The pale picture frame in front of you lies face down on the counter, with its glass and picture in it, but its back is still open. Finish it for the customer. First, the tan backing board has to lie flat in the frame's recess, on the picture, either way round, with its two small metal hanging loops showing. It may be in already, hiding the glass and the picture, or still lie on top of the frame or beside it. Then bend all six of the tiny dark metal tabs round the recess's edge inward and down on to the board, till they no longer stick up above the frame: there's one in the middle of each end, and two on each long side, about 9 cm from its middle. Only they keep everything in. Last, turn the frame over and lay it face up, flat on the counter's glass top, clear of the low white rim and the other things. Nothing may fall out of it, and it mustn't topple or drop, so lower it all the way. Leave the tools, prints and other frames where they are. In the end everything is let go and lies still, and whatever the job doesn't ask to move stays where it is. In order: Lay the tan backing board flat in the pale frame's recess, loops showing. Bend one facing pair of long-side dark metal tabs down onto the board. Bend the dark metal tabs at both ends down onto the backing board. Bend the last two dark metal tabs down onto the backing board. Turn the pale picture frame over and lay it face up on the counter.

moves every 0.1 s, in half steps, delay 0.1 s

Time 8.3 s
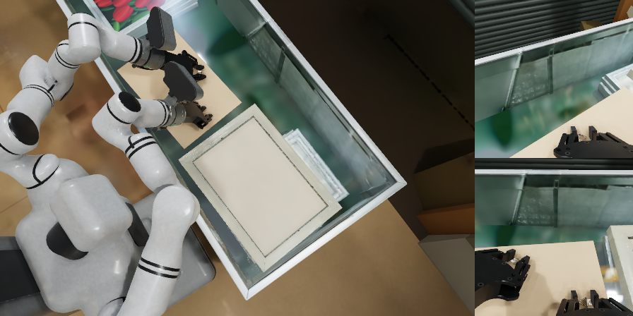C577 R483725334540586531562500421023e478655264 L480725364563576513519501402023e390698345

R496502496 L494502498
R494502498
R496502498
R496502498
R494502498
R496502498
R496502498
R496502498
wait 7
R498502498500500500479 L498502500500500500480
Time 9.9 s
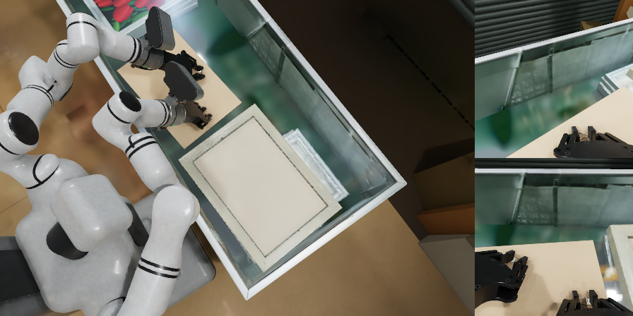C577 R483725334540586531561500421020e478655264 L479725364563576512519500402021e390698345

R498504498500500500479 L498504500500500500480
R500502498500500500486 L500502502500500500486
R500502498500500500486 L500502502500500500486
R500502498498500500486 L500502502500500500486
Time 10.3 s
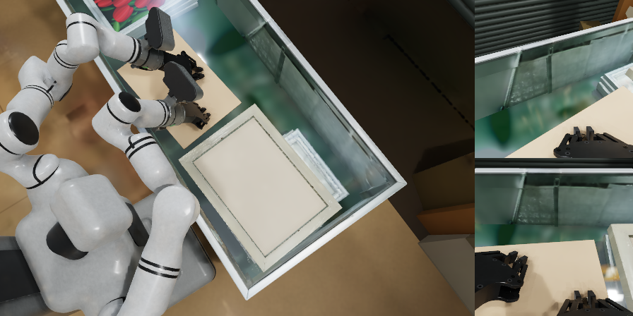C577 R482726334539587531562501421015e478655264 L479725363564576512519500402015e390698345

hold
hold
hold
hold
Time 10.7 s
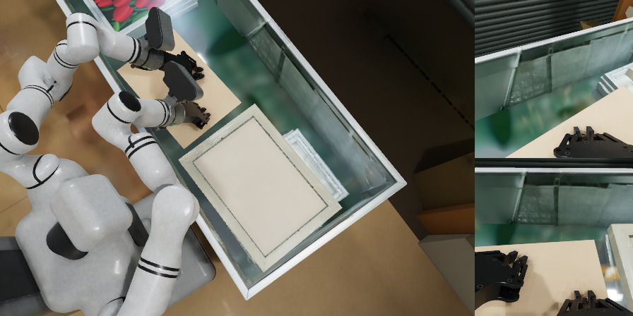C577 R482726334539587531562500421015e477655264 L479725363564576512518500402015e390698345

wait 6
R500498498 L500498500
R500496498 L500496500
R500490498 L500490502
R500482498 L500482502
R504472502 L502472506
R508464505 L507462508
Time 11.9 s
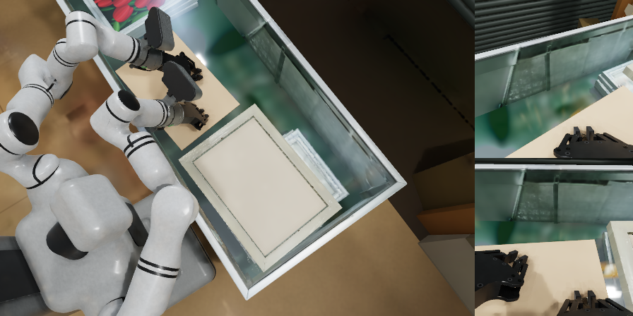C577 R481725333538588530562500421015e477654264 L478724362562578510518499402015e390697346

R510458505 L509456507
R510456503 L509454507
R510460505 L509456507
R510466505 L509462507
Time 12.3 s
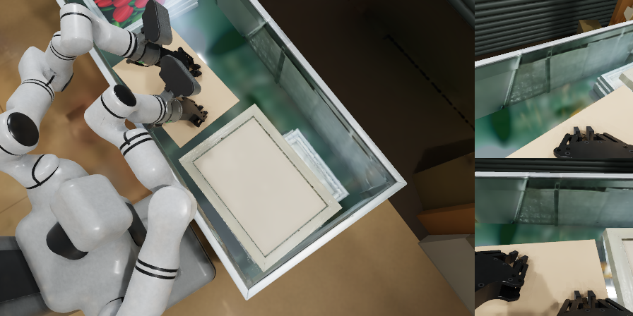C577 R481718333538588530562500422015e477650264 L478718363562578511519499402015e392693350

R508478503 L509474507
R510486503e500484498 L509484507
R508492503e502486498 L506488506
R508490503 L506486506
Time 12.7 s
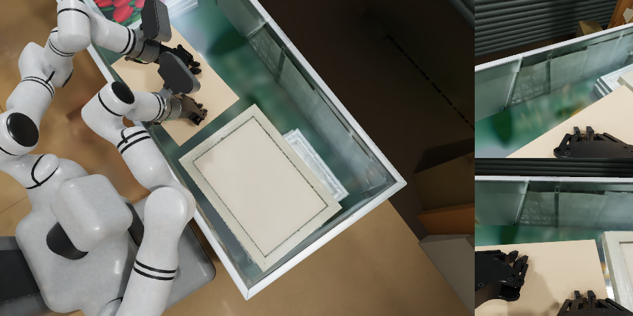C577 R481716333538588530562500422015e476648264 L478716363562578511518499402015e393691351

R508490503 L507486508
R510490503 L509488507
R508494501 L506492506
R504496500 L504494504
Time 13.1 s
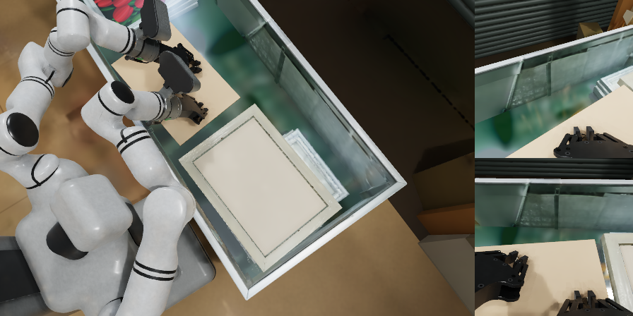C577 R482715334538587530562500421015e476647264 L479715363563577511518499402015e393691351

L502496502
hold
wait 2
R508500493 L506498496
R515500487 L513498489
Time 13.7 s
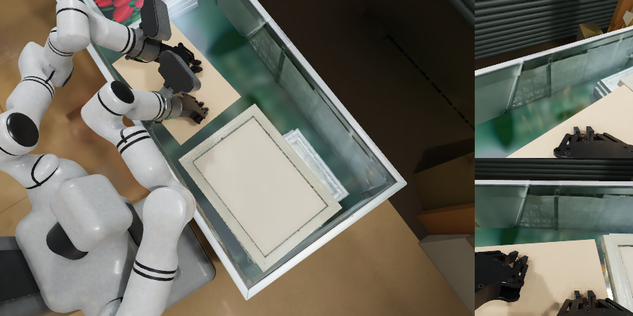C577 R483715334539587531562500421015e478647263 L479714363563577511519499402015e394691351

R524500474 L524500476
R532500466 L532500468
R541498457 L541496459
R546498450500502500490 L547496452
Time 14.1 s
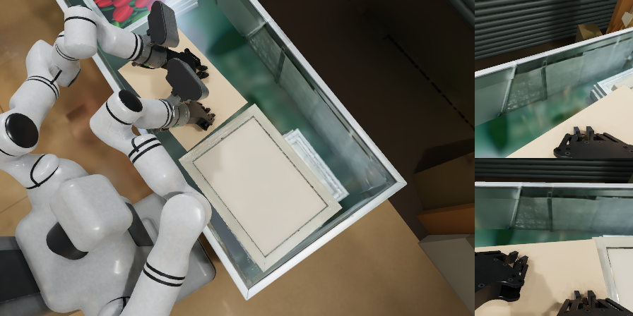C577 R487714329539587531562500421015e485647260 L484714358563577512519499402015e399691351

R550498446 L550494448504502498490
R552498446500502498490 L552494448
R534500465 L534496465
R531500464 L532498466
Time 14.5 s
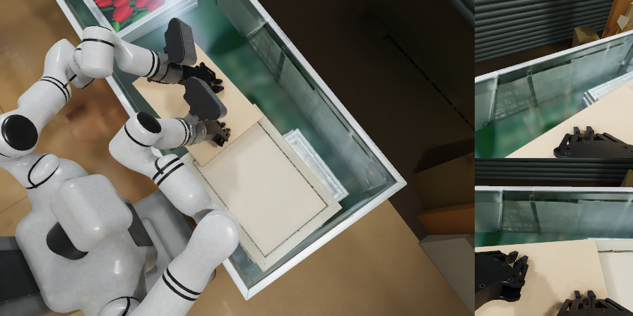C577 R497714319541586531561500421015e497647253 L494713348564576512518501402015e410690350

R539500453502500500490 L539500455500502500490
R531500464 L531498464
R531502462 L529500464
R538500451500502500490 L539502453502500500490
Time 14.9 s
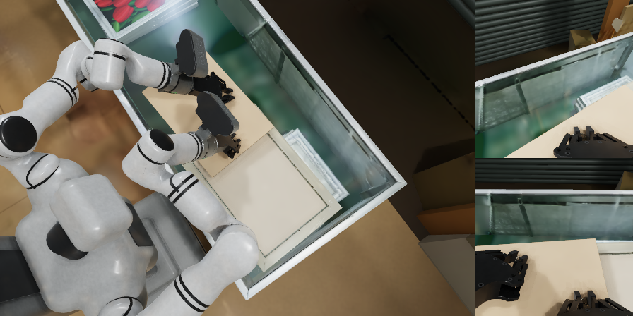C577 R503713312541585532561500421015e504648247 L501712341565575512518501402015e417689348

R529500462e528514470 L529500464
R529502462e526516468 L529498462e529488492
R536504451502502500490 L536502451500502500490e539486485
R527502464 L527498464
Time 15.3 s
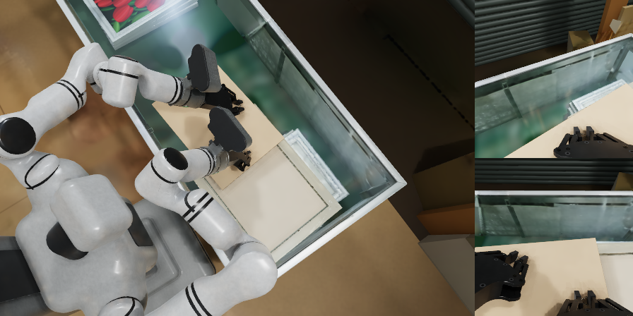C577 R510713303542585532560500420015e510650240 L507712333565575513518502402015e425688345

R527500462 L527500462
R534500449500502498490 L534504451502500500490
R527502462 L525502462
R527502460 L525500462
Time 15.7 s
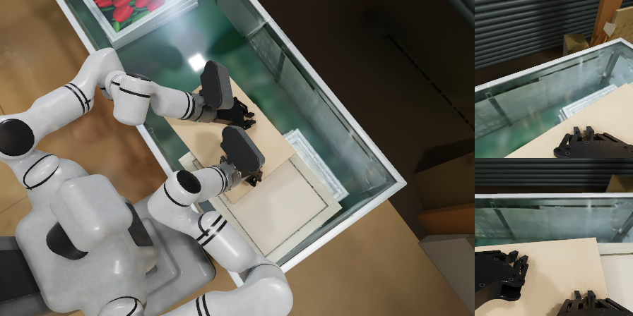C577 R516713295544584532559500419015e515650231 L514712324566574513516502401015e432686341

R534502449502500500490 L534504449500502500490
R525504460 L525504462
R525504460 L525504460
R532502449502502500490 L532504449502500502490
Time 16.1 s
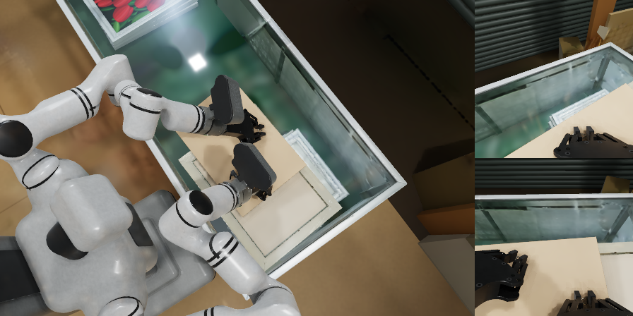C577 R523713286544583533559500419015e519651220 L521712316567573512516502401015e439685335

R523504460e511514457 L523502460
R523504460e509514453 L523504460
R530504452 L528506452502500500490
R523504458 L521504460
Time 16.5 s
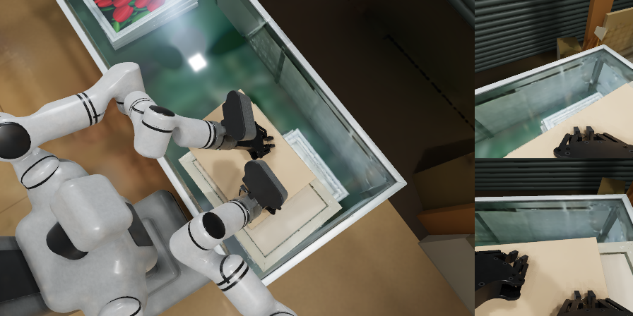C577 R528713279545583533558501419015e521653211 L526712308567573513515503401015e444683330

R519504464 L518504467
R520502466 L518506469
R520504466 L518506467
R510502479 L510506479e510484495
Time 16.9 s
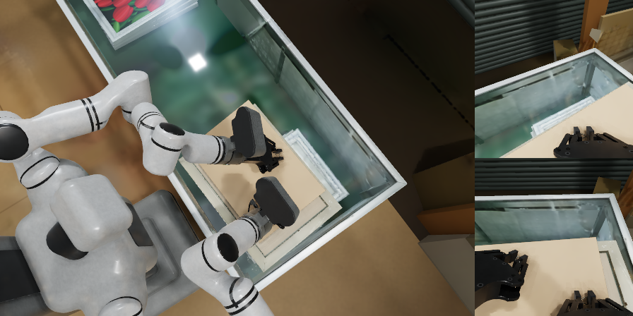C577 R532713271545583533558501419015e522653201 L531712301568572513515503401015e448682325

R509502483 L507506483e508482501
R509500485 L507504487
R509500485 L507504487
R507502487 L505506488
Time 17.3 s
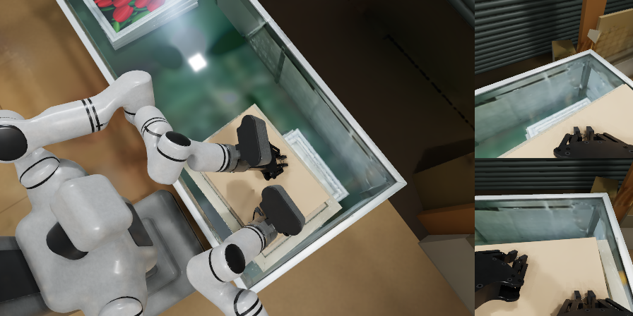C577 R535714268545583533558501419015e521653195 L533712297568572512515503401015e450679323

R505502490 L503506490
R505502490 L503506490
R505500488 L505506490e506486502
R505500490 L503506490e504484504
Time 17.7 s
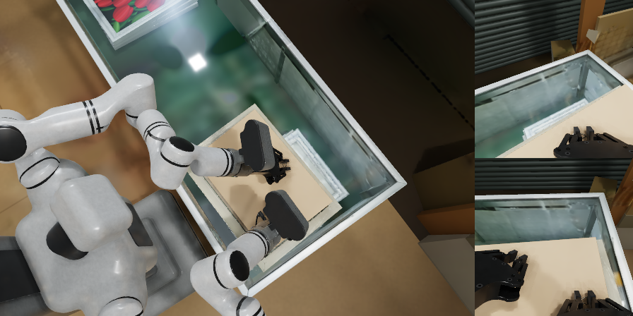C577 R536714264545583532558500418015e521653192 L534712294568572512515503401015e451678322

Re500508494
hold
L498504502
L498504502
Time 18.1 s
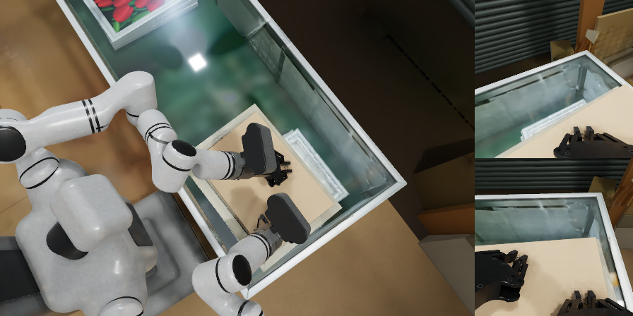C577 R537714264545583532558500418015e521654190 L535712294568572512515503401015e452676322

L498504502
L498502502
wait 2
R498506500 L498506500500502502490
R498510498 L498512500500502504490
R498514498500500504490 L498514500498500506490
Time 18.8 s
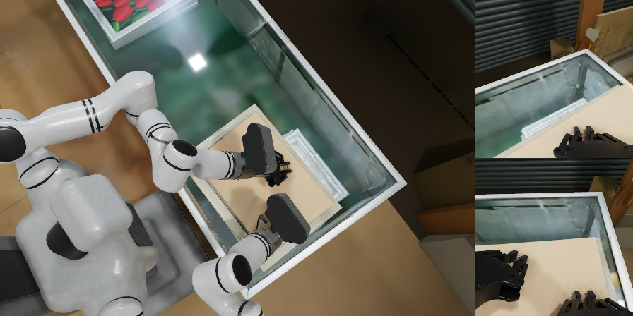C577 R536714264545583533558501419014e521655190 L535713294567573512514504401015e452676322

R498516498499500508490 L496516498498500506490
R496514498499502508490 L496514498498500506490
R496512496498502506490 L496512498
R496508498 L496510498498500504490e501490508
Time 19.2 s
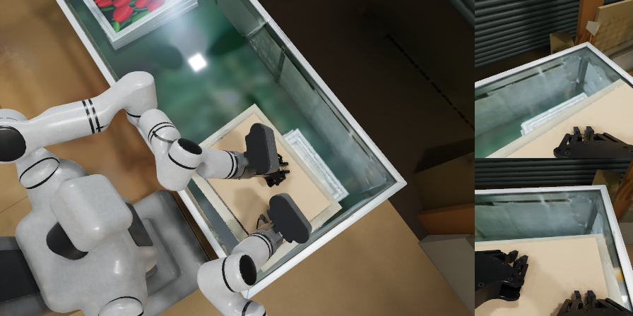C577 R536717264541585533558503419014e520656190 L534716294564576512514503401015e452676322

R494506498 L494508498e501488510
R494504500498500502490 L494502502
R494502500 L494502500498500502490
R496506500496500504490 L496506500
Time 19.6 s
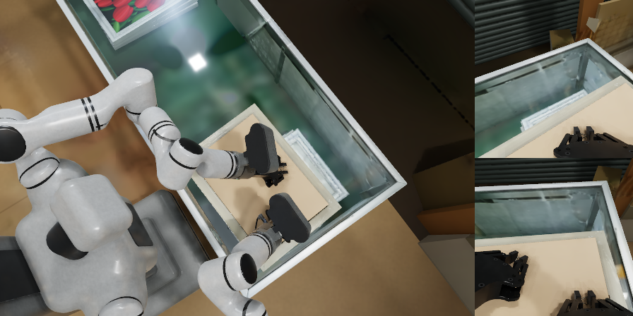C577 R535718264540586532558503419015e521656190 L533717294563577511514503401015e452675323

R498508500496500504490 L498510502498500504490
R498506500 L500506500
L500502500
hold
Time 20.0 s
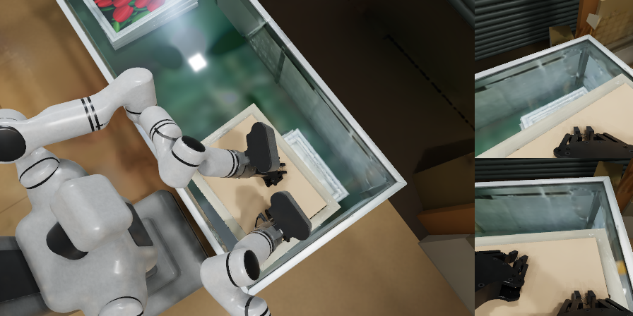C577 R534719264538587531558503419015e521656191 L532718294561578511514502401015e452675323

hold
R500504500498500504490 L498504500498500502490
R498508500 L498508500498500504490
R498508500498502504490 L500510500498500506490
R500510500498502506490 L500512500
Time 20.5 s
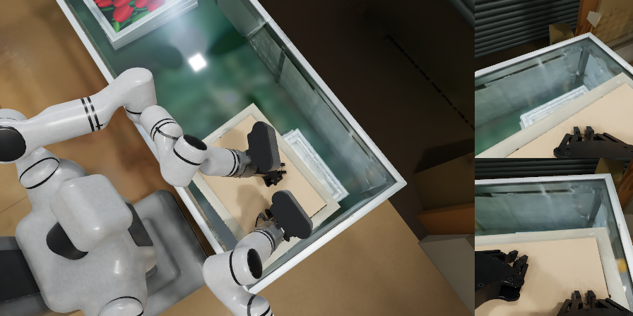C577 R534720265536588530558504419015e521657191 L532719294559580510514502401015e452675323

R500508498 L500510500498500504490
R500508498498500504490 L500510498496500504490
R502506500496500504490 L500510500496500504490
R502506498496502504490 L502508500
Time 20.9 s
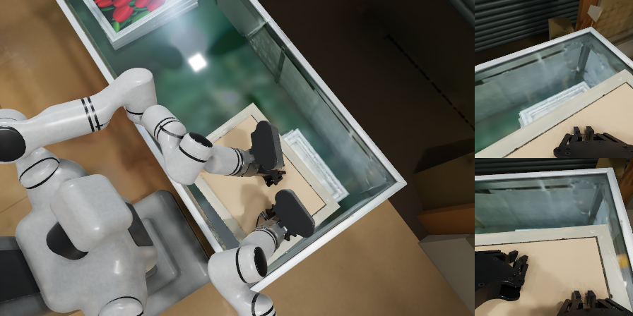C577 R534721265533590529558505419015e521657192 L532721294557582509514501401015e452674323

R500504498 L502504498
R500504498 L500504498e502492504
R500504498 L498504498e502492504
R498504498 L498504498
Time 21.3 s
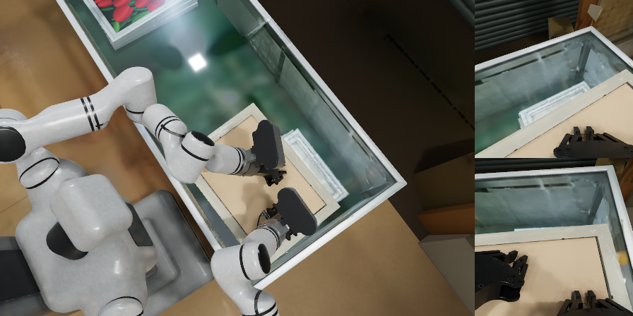C577 R534722265533590528557504418015e521657193 L533721295557582508514500401015e452674323

R498504496 L498504498
R498502496 L498504498
R498502498 L498504498
L498504498
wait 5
R500502504 L500502504
R503502510 L503502510500502502490
R508502523 L510502523
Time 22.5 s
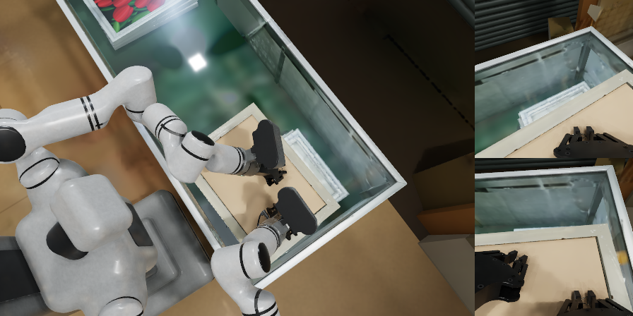C577 R535722265533590527557504418015e521657194 L533721295557582508513500401015e452673324

R511502535502502502490 L513502535
R516502547 L518502549500502502490
R500500500500500500490 L500500500500500500490
R500500500 L500500500500500500490
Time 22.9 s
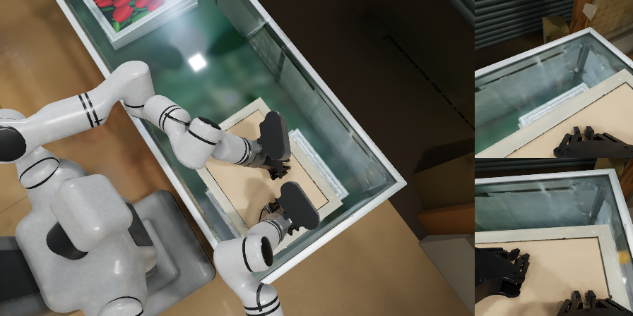C577 R535721268533590528557505418015e521657195 L535721297557582505511498401015e451673326

L502500506
R502496500 L502500506
R502496502 L502500506
R502496502 L502500506
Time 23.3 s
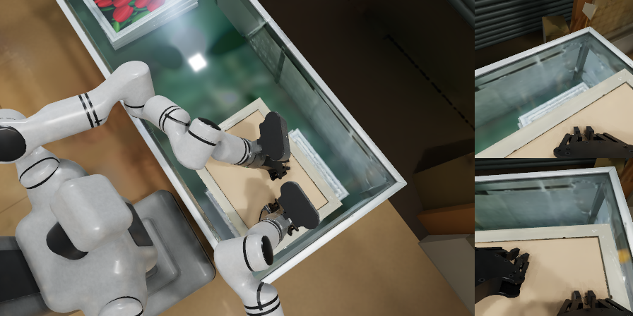C577 R535721267533591527556504417015e521657196 L535721297556583504509499400015e451673326

R502494502 L503498508
R502492502 L501494508
R502492506 L503496512
R505494510 L505496516
R507494518502502498490 L508496523
R510496523 L510498529
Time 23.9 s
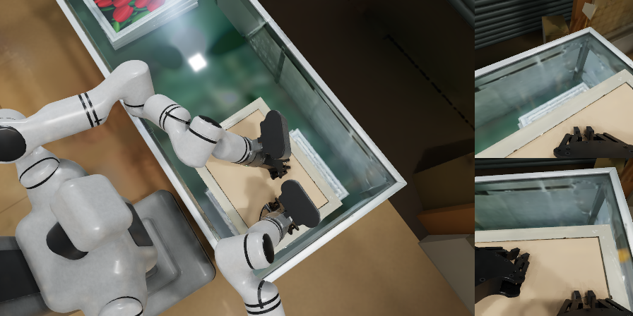C577 R535721268532591526556504417015e522657197 L536721298556583504508499400015e451672326

R514496531 L515496537
R515494537 L515496543
R515494541 L516496549502500498490
R515494543 L518496549
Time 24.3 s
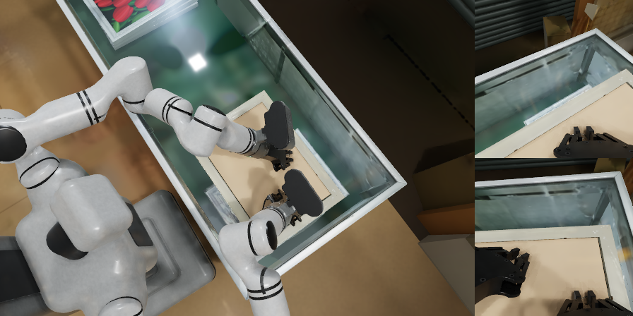C577 R538721274533591526555504417015e522657202 L538721303556583503508499400015e450672328

R517496543502502500490 L518498551
R515496543 L518498551
R515494543 L516496551500498500490
R515494545 L516496551
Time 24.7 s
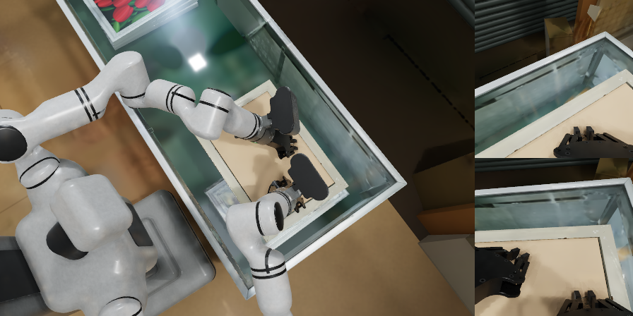C577 R541721282532591526554504416015e521657210 L541721312556583502506499400015e449671331

R515494541 L516496549
R513496535502502498490 L513496541
R510494529 L511496535502500500490
R507494518 L508496525
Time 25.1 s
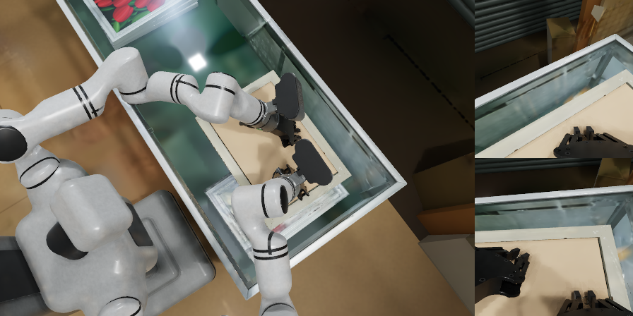C577 R543721288533591526554504416015e521657216 L544721318556583502506498400015e449669332

R507494516 L508496521
R509496515 L508496523
R507494519 L508496525
R507494518 L506496526
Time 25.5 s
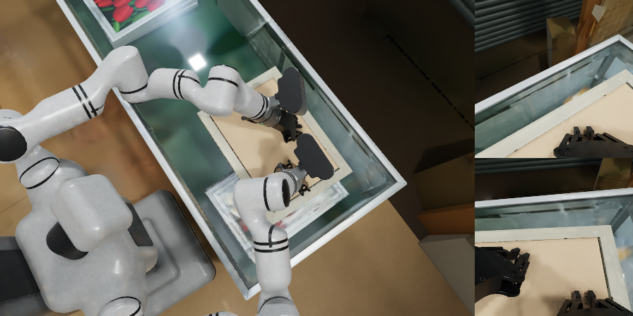C577 R544721291533591526554504416015e520657218 L545721320556583502505498400015e449668332

R507494518 L506496524
R507496516 L508496523
R507496512 L505496518
R505494508 L503496514
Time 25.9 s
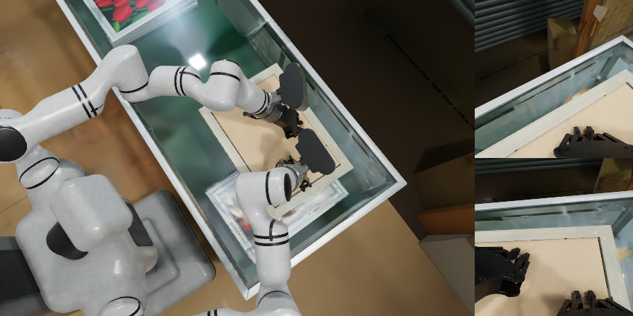C577 R544721293533591526554504416015e520656220 L545721323556583502505498400015e449668332

R502494506 L503496512
R504494504 L503496512
R504496504 L503496512
R502496504 L503496510
R502496504 L503498510
R502496502 L503498510
L501498510
L501498508
L501498508
L501498508
L501498508
L500498506
L500498506
L500498506
L500498506
L500498506
L500500506
L500500504
L500500504
L500500504
L500498504
R500504500502502500490 L500500504502500498490
R500506500502500498490 L500500504504500496490
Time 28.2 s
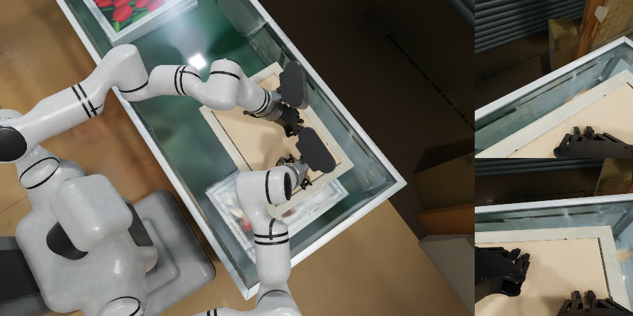C577 R545720294534590527554505416015e519656220 L546721323556583502506499400015e449668332

R502506498502500498490 L500500504
R502506498502500498490 L500500502504500498490
R502506496
R502504496
